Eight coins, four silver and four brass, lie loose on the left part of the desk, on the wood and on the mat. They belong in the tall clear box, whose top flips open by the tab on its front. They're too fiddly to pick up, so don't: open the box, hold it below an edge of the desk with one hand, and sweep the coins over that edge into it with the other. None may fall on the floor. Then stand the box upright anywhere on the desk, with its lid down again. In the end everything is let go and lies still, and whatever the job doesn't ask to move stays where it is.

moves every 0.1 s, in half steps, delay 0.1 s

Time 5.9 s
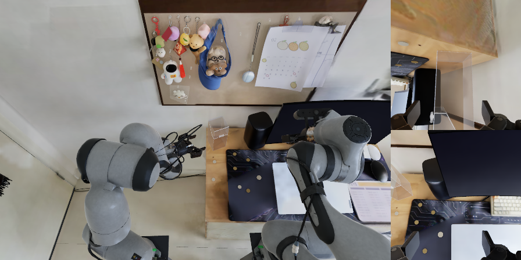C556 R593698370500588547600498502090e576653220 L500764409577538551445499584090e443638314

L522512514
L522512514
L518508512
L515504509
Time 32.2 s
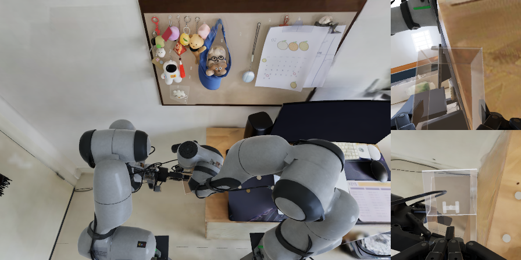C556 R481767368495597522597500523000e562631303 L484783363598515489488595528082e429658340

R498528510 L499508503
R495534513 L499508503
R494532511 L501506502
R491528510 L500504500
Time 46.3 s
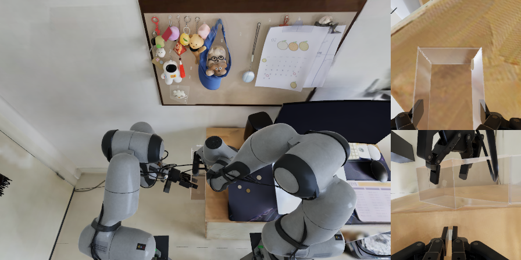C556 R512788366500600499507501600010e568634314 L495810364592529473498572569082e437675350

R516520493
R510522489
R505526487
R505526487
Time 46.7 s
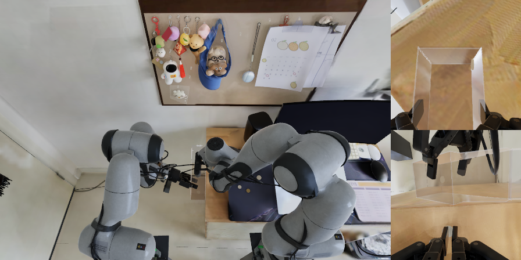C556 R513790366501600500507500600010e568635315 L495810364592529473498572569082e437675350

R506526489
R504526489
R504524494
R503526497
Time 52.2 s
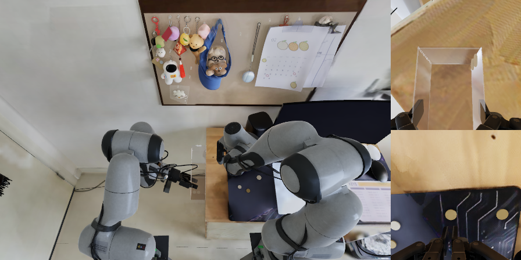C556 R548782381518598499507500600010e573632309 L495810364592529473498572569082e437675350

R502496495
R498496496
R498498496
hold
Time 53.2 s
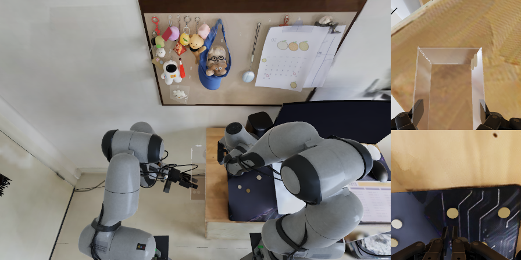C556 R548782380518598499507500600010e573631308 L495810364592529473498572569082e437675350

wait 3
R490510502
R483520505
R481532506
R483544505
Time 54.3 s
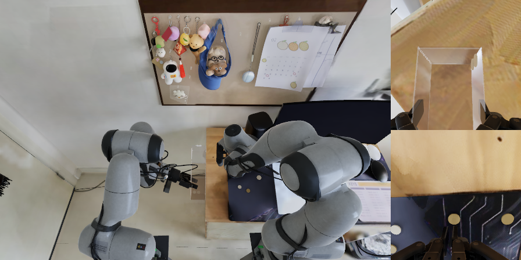C556 R546786379517599499506500600010e574632311 L495810364592529473498572569082e437675350

R492540512
R493540514
R491540515
R491540515
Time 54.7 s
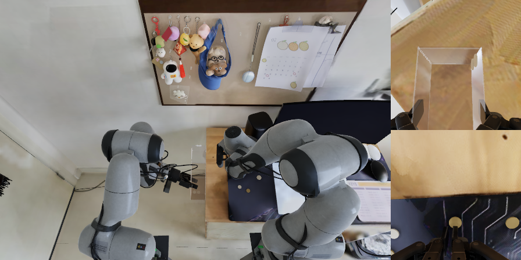C556 R547788379517599499506500600010e574633313 L495810364592529473498572569082e437675350

R487540515
R483538516
R471534517
R458532519
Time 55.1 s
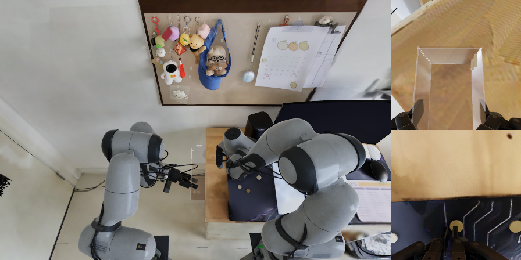C556 R546790378517599499506500600010e574634315 L495810364592529473498572569082e437675350

R445530520
R438532519
R441534515
R445534514
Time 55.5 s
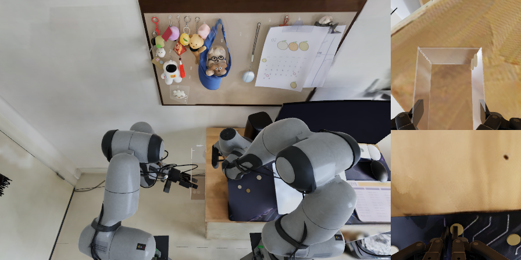C556 R538790379516599500506499600010e572635317 L495810364592529473498572569082e437675350

R453536512
R457538512
R461538511
R463538510
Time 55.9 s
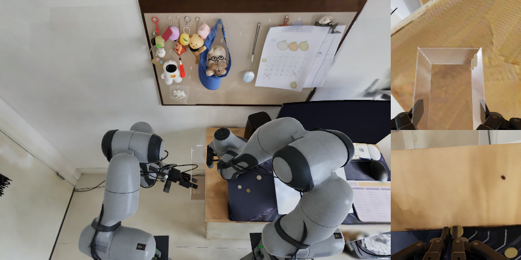C556 R533790380516599500506499600010e570636318 L495810364592529473498572569082e437675350

R462538508
R460536509497502497500
R449536507496502502500
R438536508496502506500
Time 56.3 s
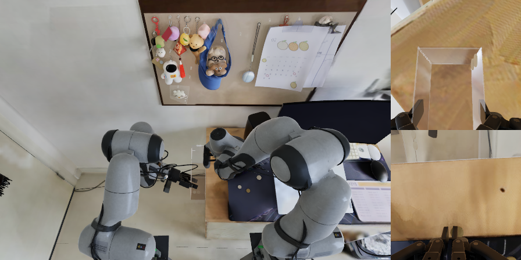C556 R529791380515599500506499600010e569637320 L495810364592529473498572569082e437675349

R426536506498502510500
R417534506497504512500
R413534506496504515500
R411532507496506515500
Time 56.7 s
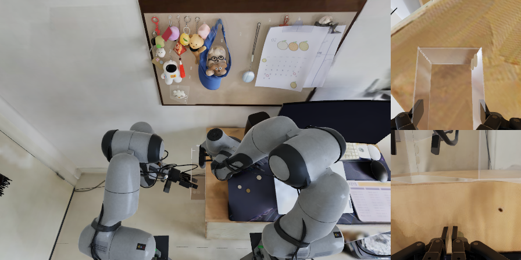C556 R520791380510600501504498600010e568638322 L495810364592529473498572569082e437675349

R413532506495506513500
R413528506496506511500
R413528506495506509500
R413528506495506509500
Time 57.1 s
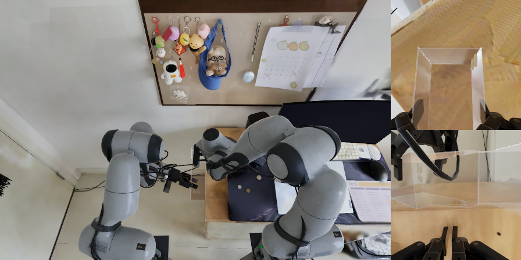C556 R510791380504600502504498600010e567640324 L495810364592529473498572569082e437675349

R416526507496506506500
R417524506496506506500
R429506507495506504500
R440486507495506502500
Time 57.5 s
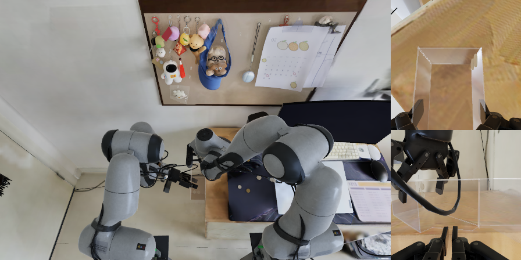C556 R501790380500600502504498600010e565641325 L495810364592529473498572569082e437675349

R476468506494506501500
R511454506495506498500
R552462519496504491500
R581474530498502486500
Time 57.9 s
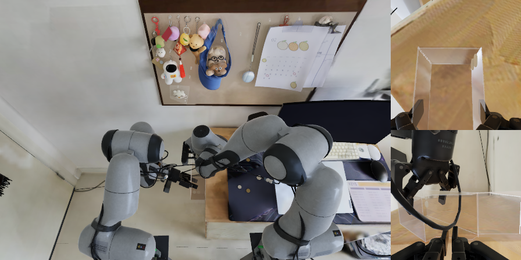C556 R498785382499600500506500600010e565640324 L495810364592529473498572569082e437675349

R577488525498502486500
R578500522495500485500
R584504526496500482500
R578504527497500484500
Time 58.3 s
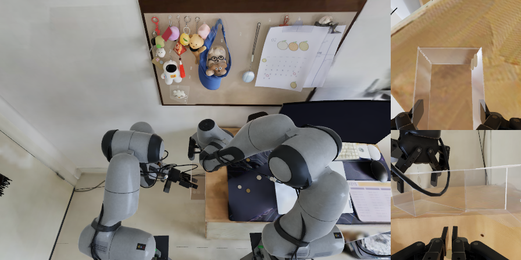C556 R510782386505600499507500600010e568638321 L495810364592529473498572569082e437675349

R583502535499500483500
R588500540499500483500
R583500540501498482500
R587500544502498484500
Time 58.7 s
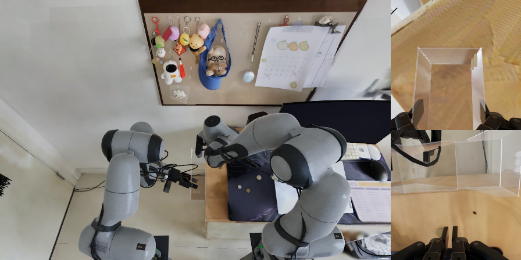C556 R521782390511599498508501600010e570638321 L495810364592529473498572569082e437675349

R589500548500498485500
R583500544501498487500
R581500545500498489500
R576502543500498491500
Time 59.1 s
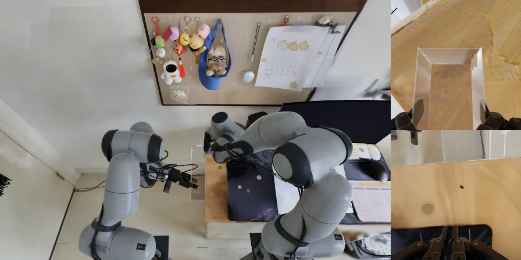C556 R533782394514599498508501600010e572637321 L495810364592529473498572569082e437675349

R571502541500498491500
R563502538500498491500
R552502534501498493500
R542502532501498493500
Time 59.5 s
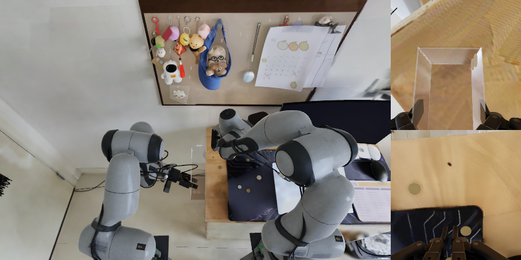C556 R541782398515599498508501600010e574637321 L495810364592529473498572569082e437675349

R536504528501498493500
R532504527501496493500
R531504526501496493500
R531504526501498493500
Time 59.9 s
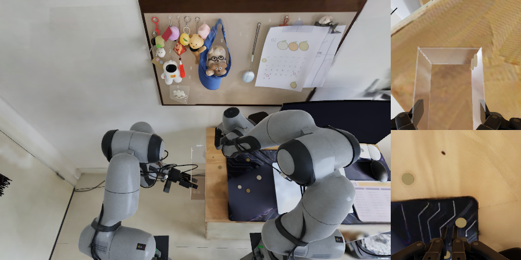C556 R545781400515599498508501600010e575637321 L495810364592529473498572569082e437675349

R531506526501498493500
R528506525501498493500
R523506523501498493500
R518506521502498495500
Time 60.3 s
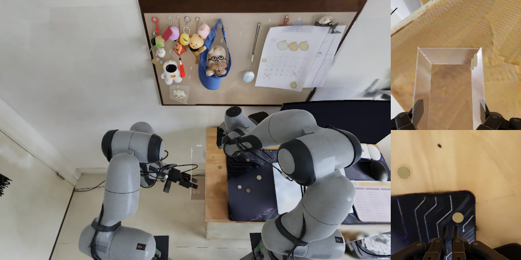C556 R547781401515599498508501600010e576637321 L495810364592529473498572569082e437675349

R515506520500496496500
R513506518500496496500
R513506518502498495500
R510506517
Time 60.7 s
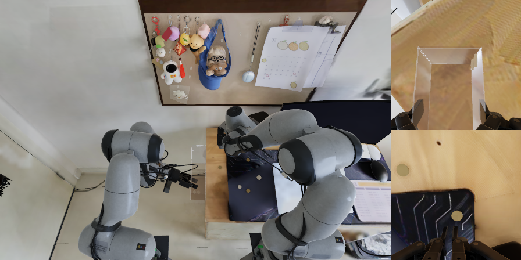C556 R548781401515599498507501600010e576637321 L495810364592529473498572569082e437675349

R510506517
R510506517
R510506517
R509506516
R505508511
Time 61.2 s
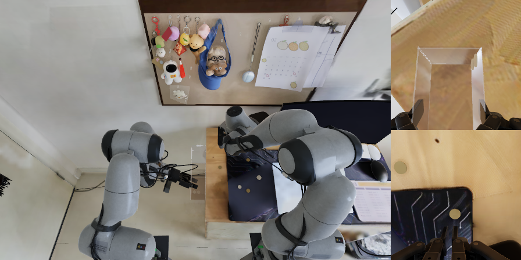C556 R549781402517599499506500600010e576637321 L495810364592529473498572569082e437675349

R501510506
R497510503
R495512502
R495512502
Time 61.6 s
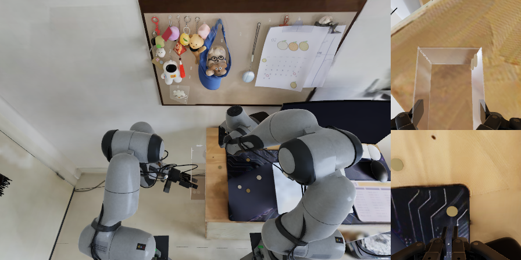C556 R550781403517599500506499600010e576637321 L495810364592529473498572569082e437675349

R495510502
R496510502
R496508502
R496508502
R496508502
R496508500
R496508500
R497508499
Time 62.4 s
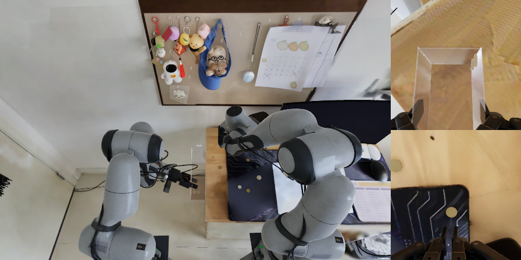C556 R549781403517599500507499600010e576638322 L495810364592529473498572569082e437675349

R498506501
R498506501
R498506501
R498506501
R498506501
R498506501
R498504501
hold
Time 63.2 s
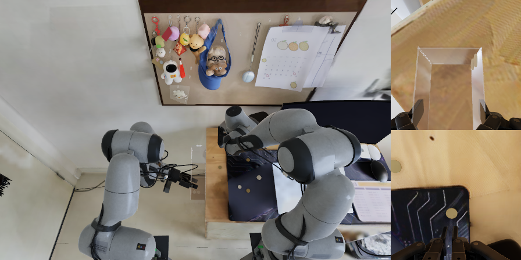C556 R549782403517598499507500600010e576638323 L495810364592529473498572569082e437675349

hold
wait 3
R497510499
R495522498
R495532498
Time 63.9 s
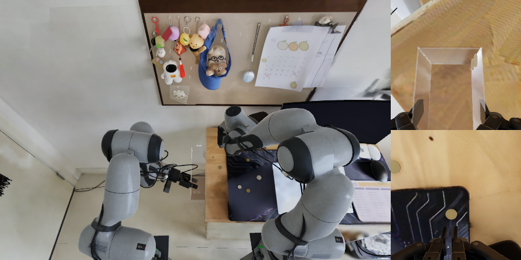C556 R549783403518598499507500600010e576639324 L495810364592529473498572569082e437675349

R496538500
R495536504
R494530507
R494524507
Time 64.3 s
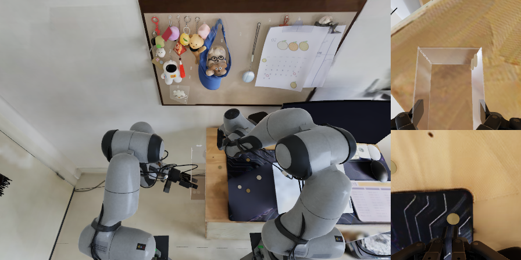C556 R549788402519598498507501600010e576641326 L495810364592529473498572569082e437675349

R493520505
R493518505
R493518505
R493518505
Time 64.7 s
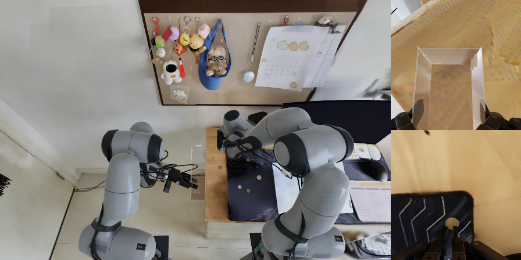C556 R549790402519598498507501600010e576642328 L495810364592529473498572569082e437675349

R493522503
R489524500
R486526498
R476528491
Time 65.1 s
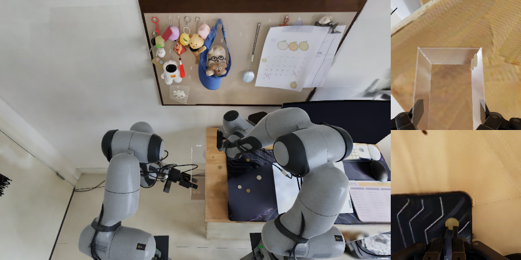C556 R549790403520598499507500600010e575642328 L495810364592529473498572569082e437675349

R464528483
R450530476
R440530468498500505500
R435532461496498506500
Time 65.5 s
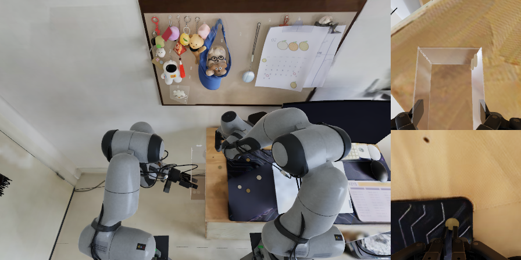C556 R545790402520598500507498600010e574642328 L495810364592529473498572569082e437675349

R433534457496498506500
R439534457496500506500
R446534456496500506500
R452536456493500505500
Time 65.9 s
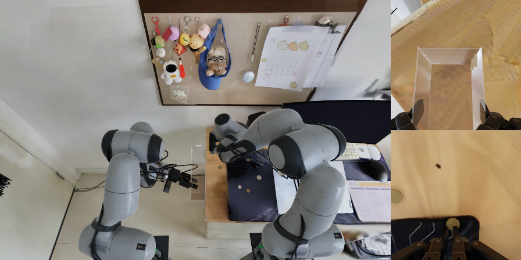C556 R538790400520598501507497600010e571642328 L495810364592529473498572569082e437675349

R456536456493500505500
R459536457493500505500
R461536456493502505500
R464534457493502505500
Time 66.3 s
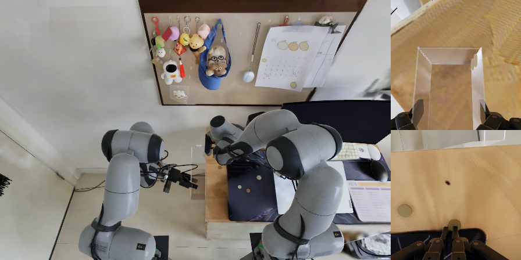C556 R533791398520598501507497600010e569642328 L495810364592529473498572569082e437675349

R461534456493500505500
R457534453492500508500
R457534451492500508500
R448534447493500510500
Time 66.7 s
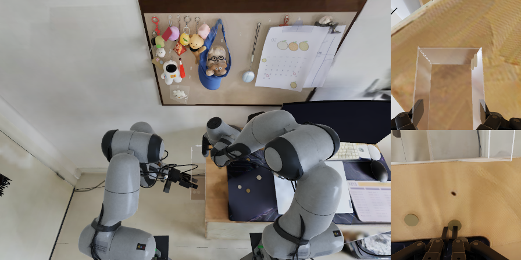C556 R529791396519598502506497600010e568643328 L495810364592529473498572569082e437675349

R441534441492500512500
R432534436494502516500
R426534432493502518500
R426534428493502518500
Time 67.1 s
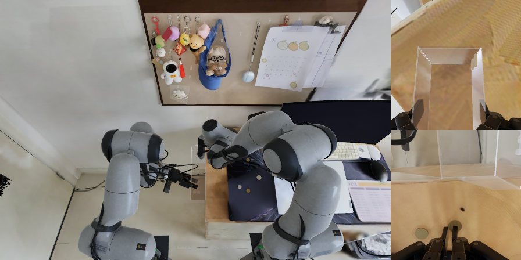C556 R522791393517599503506496600010e566643328 L495810364592529473498572569082e437675349

R426534426491502519500
R426532428490504517500
R426530432489504516500
R426530441490504513500
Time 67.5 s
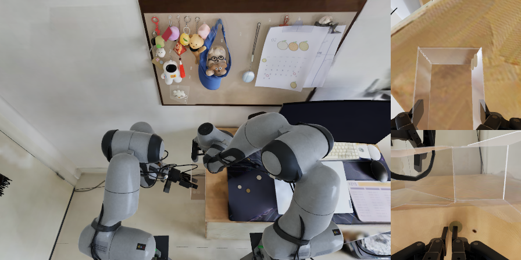C556 R512791389512599504505496600010e564643327 L495810364592529473498572569082e437675349

R425528448490504513500
R421526456490504513500
R420524463490502513500
R430504470490502511500
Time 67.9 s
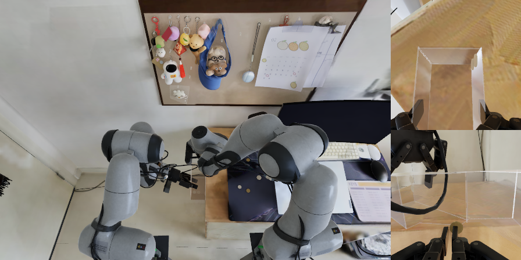C556 R503791385509600503505496600010e562643327 L495810364592529473498572569082e437675349

R442482478491504509500
R477452488494504507500
R509432491495504504500
R550438493496502506500
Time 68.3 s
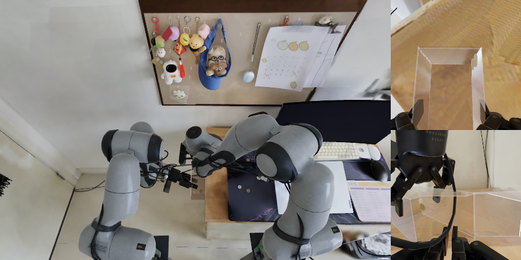C556 R496790383507600500507499600010e561644327 L495810364592529473498572569082e437675349

R584450493499498507500
R595466487499498507500
R602476479499498507500
R594480476500498509500
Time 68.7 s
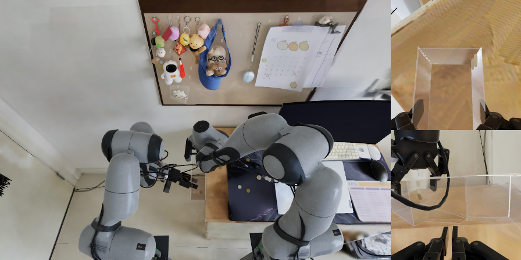C556 R507786385506600499508500600010e566640324 L495810364592529473498572569082e437675349

R584480476501498508500
R571480477501498508500
R559478476503498507500
R549478478502498505500
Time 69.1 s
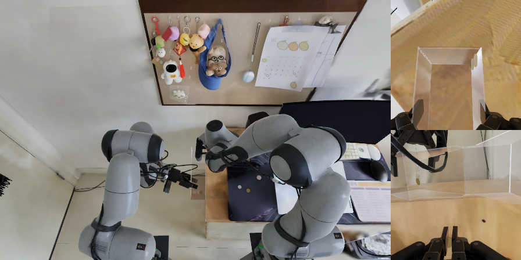C556 R517786385504600499508501600010e569638321 L495810364592529473498572569082e437675349

R541480480502498505500
R535480480502498505500
R533482481502498505500
R531482482502498505500
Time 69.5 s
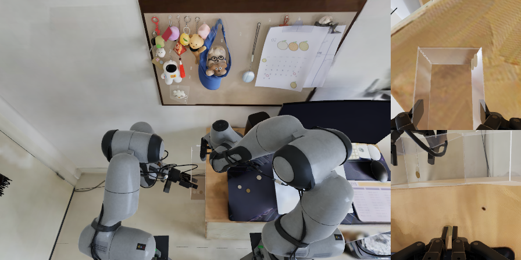C556 R522785385503600499508501600010e571637319 L495810364592529473498572569082e437675349

R531482482502498505500
R531482482502498505500
R527482482502498505500
R521482482
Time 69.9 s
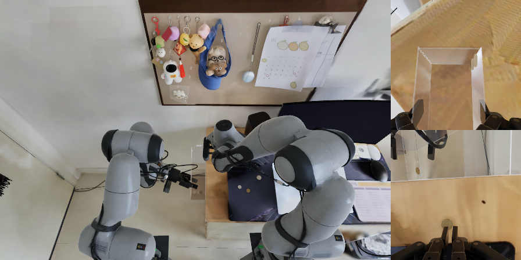C556 R525785385502600498507502600010e572636318 L495810364592529473498572569082e437675349

R514482483
R512482482
R512482482
R512482484
R512482484
R512482484
R512482484
R512482484
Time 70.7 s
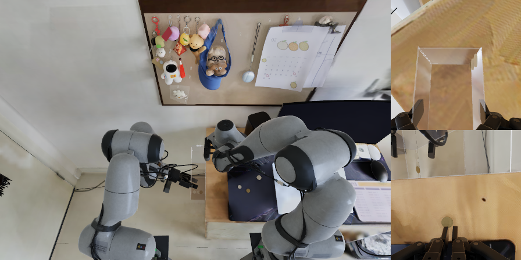C556 R525785385501600498507502600010e572635317 L495810364592529473498572569082e437675349

R513484485
R512486488
R508490492
R501496497
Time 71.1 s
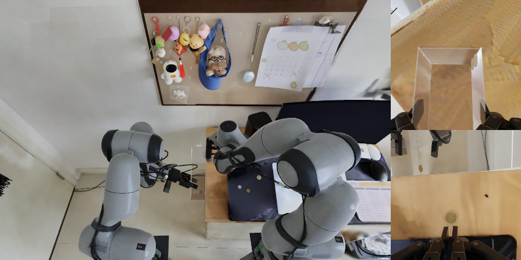C556 R527783383501600499507501600010e572634314 L495810364592529473498572569082e437675349

hold
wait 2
R487508501
R477518502
R474530501
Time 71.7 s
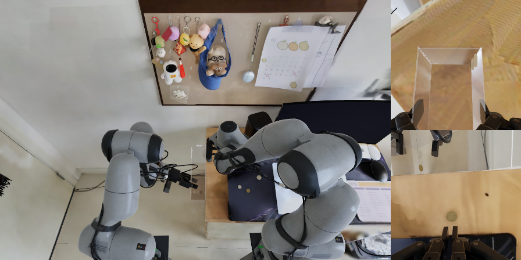C556 R527783383500600500506500600010e572634314 L495810364592529473498572569082e437675349

R474544501
R481550502
R486552504
R490548507
